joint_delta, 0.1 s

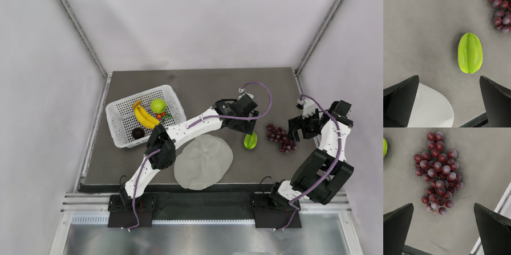R joints -35 78 60 -49 -32 -52, 274 -419 132, 56 24 -79, 39 -92 -1, 86. L joints -60 131 124 -48 -11 -31, 301 -171 138, 45 -40 -80, -45 -87 18, 86. Camera -163 18 963, 49 3 -87, 0 -100 -3

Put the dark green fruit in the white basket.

R500500500500500500501 L483555549526503519500
